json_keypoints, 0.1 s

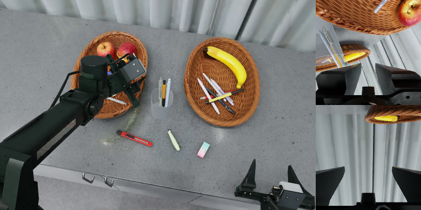R 245 -256 174, 100 -4 -6, 4 100 0, 84. L 486 115 145, 70 -54 -47, 71 61 35, 28. Camera 93 10 775, 42 5 -90, 14 -99 1
{"right": {"points": [125.1, -251.1, 181.3, 242.4, -308.3, 174.3, 247.1, -204.6, 174.2]}, "left": {"points": [402.1, 179.7, 201.7, 502.6, 129.4, 153.1, 468.6, 100.4, 136.3]}}

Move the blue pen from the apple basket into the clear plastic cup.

{"right": {"points": [125.1, -251.1, 181.4, 242.4, -308.4, 174.4, 247.1, -204.7, 174.3]}, "left": {"points": [424.9, 190.9, 208.5, 515.7, 139.8, 144.3, 477.2, 116.9, 126.2]}}
